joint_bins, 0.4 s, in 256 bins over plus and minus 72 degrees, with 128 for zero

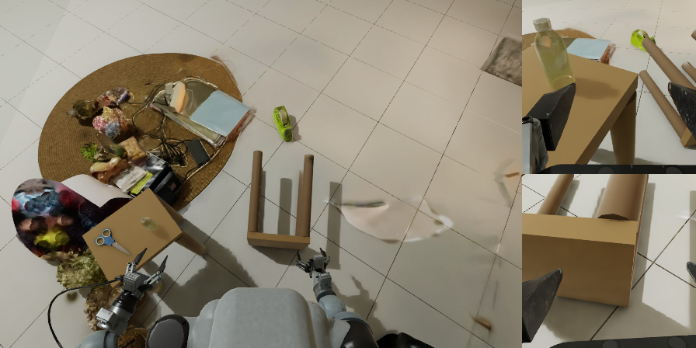R joints -115 73 27 122 12 -13 3, 292 -204 221, 80 12 -59, 14 -99 -2, 101. L joints 163 -71 -91 -135 -58 -18 35, 226 368 517, 91 -27 -31, -30 -95 -5, 77. Camera 100 0 1458, 41 1 -91, 1 -100 -1

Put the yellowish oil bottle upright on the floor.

128 128 128 128 128 128 128 255 129 147 92 144 107 167 140 190
